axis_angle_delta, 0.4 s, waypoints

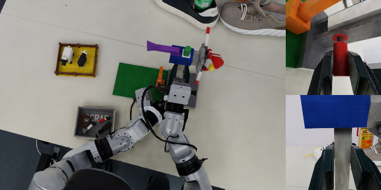R 408 -74 210, 97 10 20, 10 -99 -2, 18. L 364 -77 52, 85 -44 -30, 5 -50 87, 18. Camera 79 -60 947, 28 8 -96, 27 -96 0

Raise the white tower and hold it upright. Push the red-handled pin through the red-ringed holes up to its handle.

right position: -0.2 0.1 0.0; rotation: 0.96 -0.13 0.26 0.9; gripper: 0.5
left position: 1.3 0.6 0.2; rotation: 0.00 -0.39 0.92 0.6; gripper: 0.3
